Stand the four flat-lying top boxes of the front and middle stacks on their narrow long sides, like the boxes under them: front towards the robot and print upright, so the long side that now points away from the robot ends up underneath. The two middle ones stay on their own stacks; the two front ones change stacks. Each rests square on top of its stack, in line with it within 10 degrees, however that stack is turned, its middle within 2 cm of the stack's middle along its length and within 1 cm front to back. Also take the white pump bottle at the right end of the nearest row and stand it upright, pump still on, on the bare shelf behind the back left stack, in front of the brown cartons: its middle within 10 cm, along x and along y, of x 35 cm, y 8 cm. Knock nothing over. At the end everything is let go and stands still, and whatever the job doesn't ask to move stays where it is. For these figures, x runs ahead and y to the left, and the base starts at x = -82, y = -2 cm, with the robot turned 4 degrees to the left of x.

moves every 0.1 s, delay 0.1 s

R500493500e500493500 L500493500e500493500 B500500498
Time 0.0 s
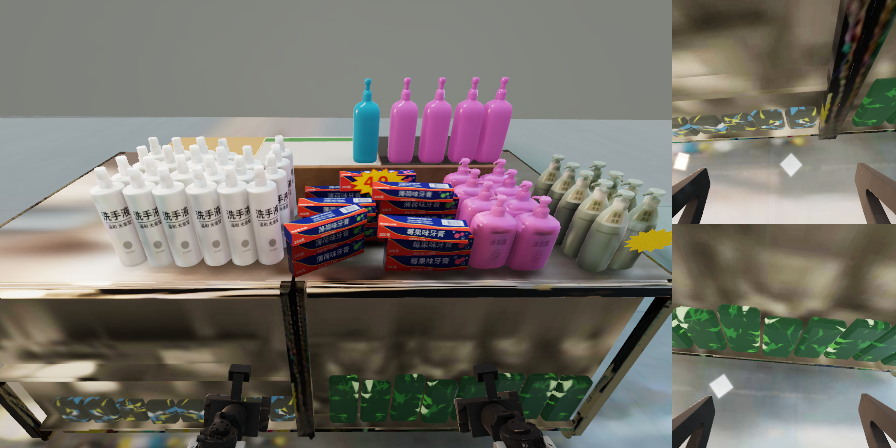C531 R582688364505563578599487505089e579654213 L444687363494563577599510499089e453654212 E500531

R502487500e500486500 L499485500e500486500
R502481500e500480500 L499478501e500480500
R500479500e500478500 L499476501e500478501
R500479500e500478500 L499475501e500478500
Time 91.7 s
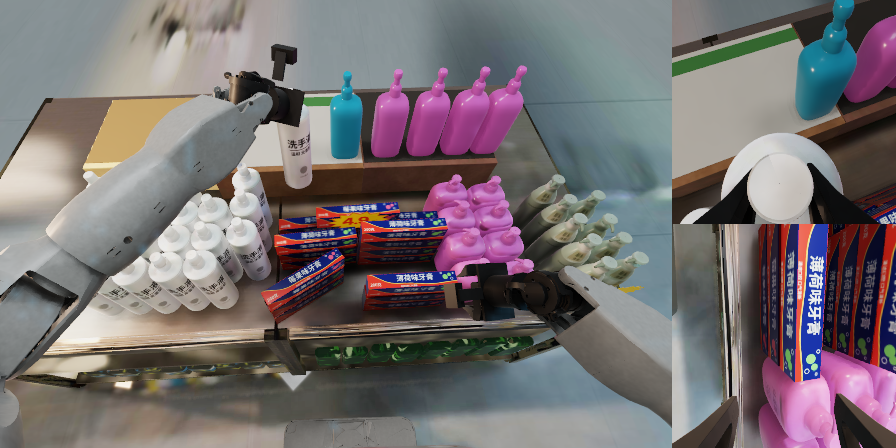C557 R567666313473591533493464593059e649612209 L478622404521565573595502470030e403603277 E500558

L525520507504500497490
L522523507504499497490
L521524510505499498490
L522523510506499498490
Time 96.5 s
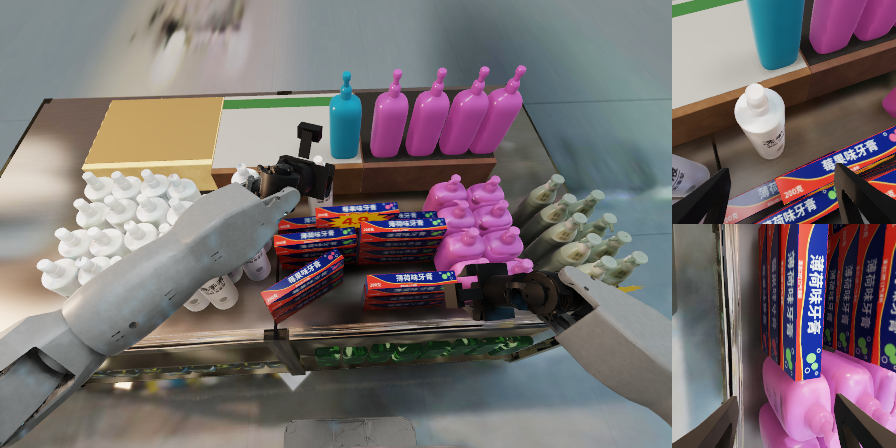C557 R567666313473591533493464593059e649612209 L489640374523565572595500470064e400615258 E500558

hold
hold
hold
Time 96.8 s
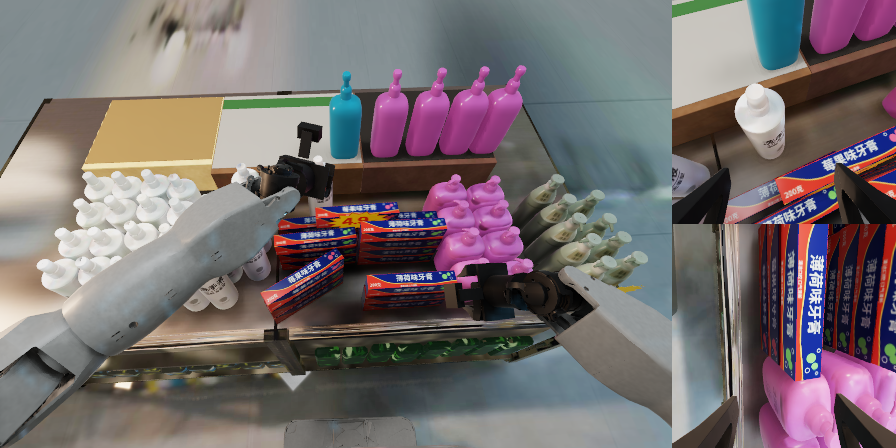C557 R567666313473591533493464593059e649612209 L489640374523565572595500470064e400615258 E500558

hold
hold
hold
hold
hold
hold
hold
hold
L500498500
done
